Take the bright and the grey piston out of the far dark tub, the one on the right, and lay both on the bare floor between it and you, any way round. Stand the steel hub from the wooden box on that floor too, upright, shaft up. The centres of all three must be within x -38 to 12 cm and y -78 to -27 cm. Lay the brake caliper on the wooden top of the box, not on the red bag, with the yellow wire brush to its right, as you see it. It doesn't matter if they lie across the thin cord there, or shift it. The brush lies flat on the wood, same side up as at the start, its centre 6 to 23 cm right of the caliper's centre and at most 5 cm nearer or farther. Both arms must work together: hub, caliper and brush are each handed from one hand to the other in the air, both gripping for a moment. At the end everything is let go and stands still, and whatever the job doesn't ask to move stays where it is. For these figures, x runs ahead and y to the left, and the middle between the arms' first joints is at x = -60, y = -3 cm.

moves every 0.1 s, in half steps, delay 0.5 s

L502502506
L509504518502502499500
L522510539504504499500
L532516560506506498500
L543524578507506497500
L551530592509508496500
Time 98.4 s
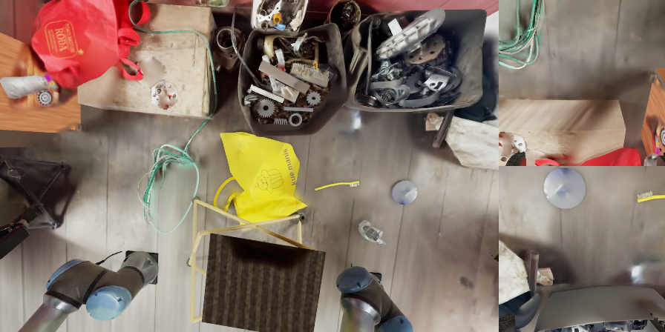C596 R635611198506587549400502508088 L368612217502587550400499506087

L559538601511510496500
L565548610511512496500
L570556612513512495500
L572564611514514497500
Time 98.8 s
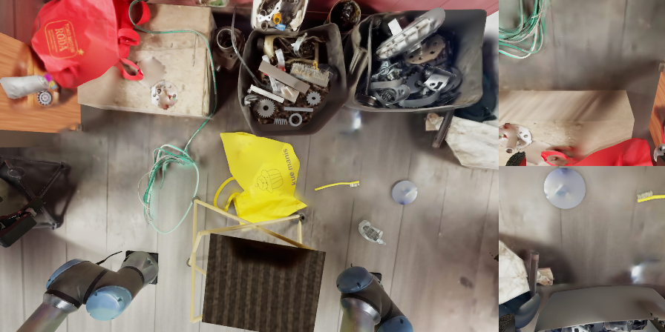C596 R635611198506587549400502508088 L372614225504585552400500508087

L572570607516514496500
L570578601516514496500
L569582593516514496500
L565586584516514496500
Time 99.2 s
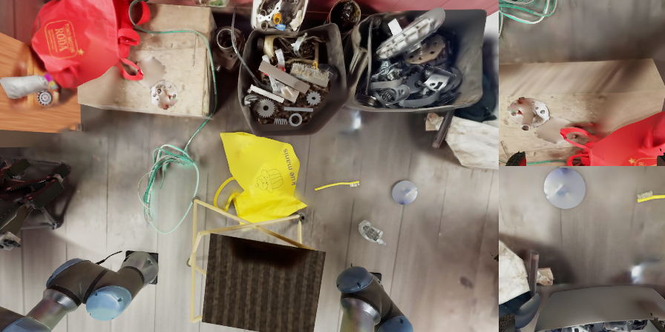C596 R635611198506587549400502508088 L382621244510581558401502514087

L563586572516514496500
L556586562516512496500
L551584549514512497500
L545580538514512497500
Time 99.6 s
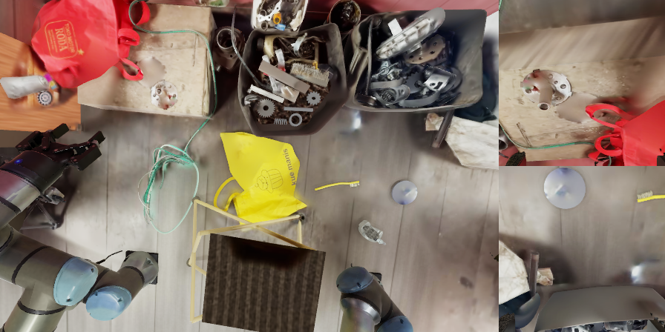C596 R635611198506587549400502508088 L395634264517574565403502523087

L540574530514512497500
L535566523512510497500
L527556515510508498500
L523544508508506499500
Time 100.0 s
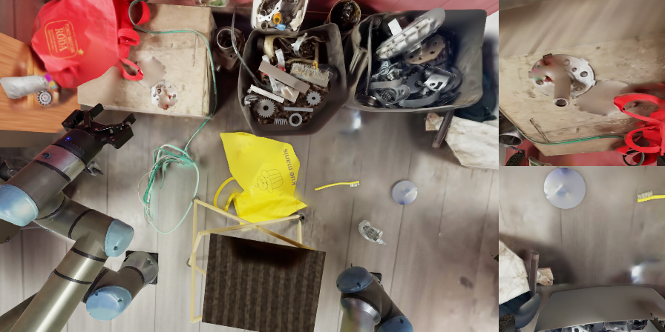C596 R635611198506587549400502508088 L406649277524567570405502531087

L515534505506504500500
L510522503
L504510500
hold
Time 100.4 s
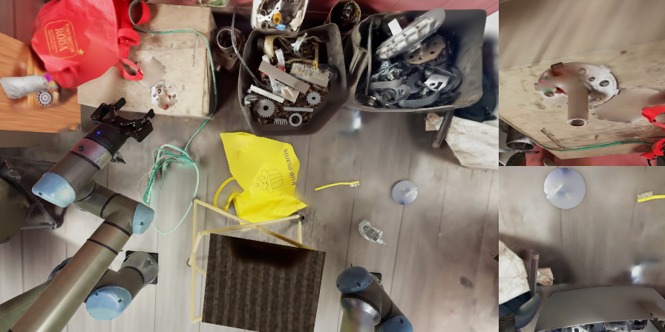C596 R635611198506587549400502508088 L413662283531560574407501538087

hold
hold
hold
L502510506500502500468
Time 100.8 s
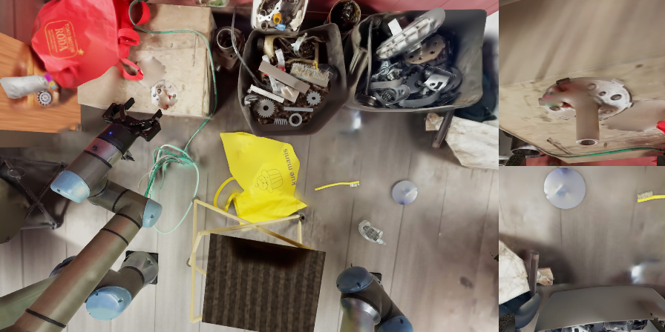C596 R635611198506587549400502508088 L416668284532558575408500540087

L504518511500502500468
L506524515500500500470
L504522516500500500487
L504522516
L507522517
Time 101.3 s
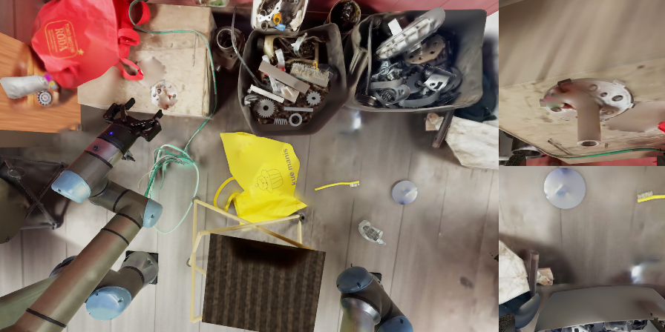C596 R635611198506587549400502508088 L416668284532558575408500540087

L507522517
L507522517
L507522517
L507522517
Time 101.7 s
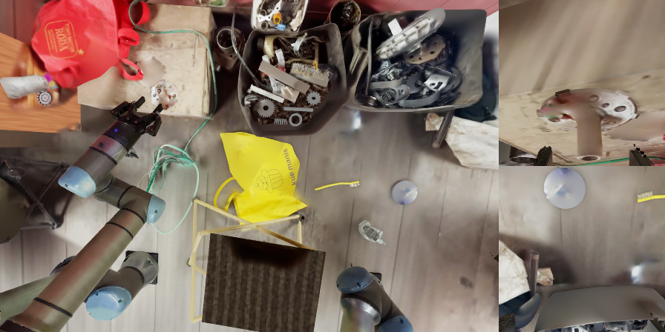C596 R635611198506587549400502508088 L417672285533558575408500540055

L505522519
L505522519
L507516517
L504512511
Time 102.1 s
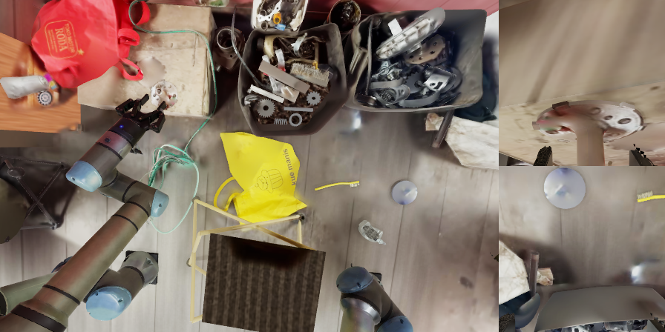C596 R635611198506587549400502508088 L418677289533558575409500540055

L504508509
L504510509
L503504507
hold
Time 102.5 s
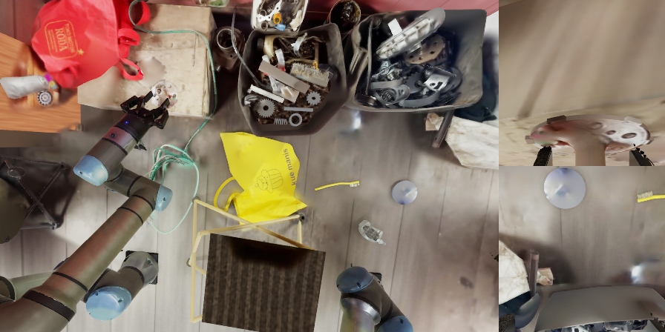C596 R635611198506587549400502508088 L419681292533558575409500540055

L501500502502500499460
L501500502502500499460
L500500500500500500460
L500500500498500501463
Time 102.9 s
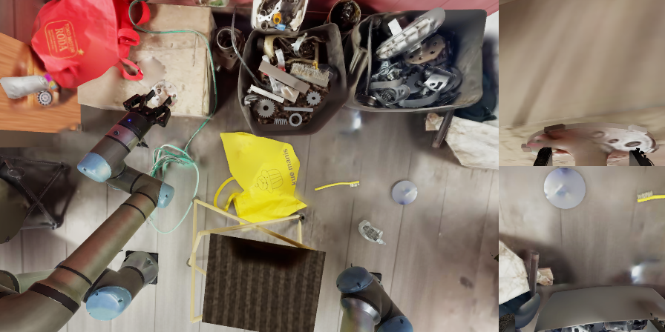C596 R635611198506587549400502508088 L420683293533558575409500540055

L500502500498500501478
L500502500500500500478
L500502500500500500478
hold
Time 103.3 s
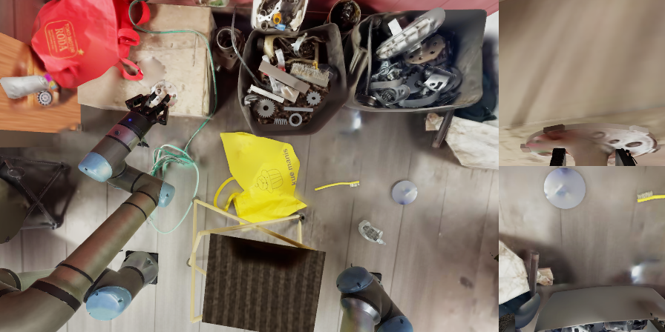C596 R635611198506587549400502508088 L420683294533557575409500540030

L500490500
L501478497
L503468497
L507462497
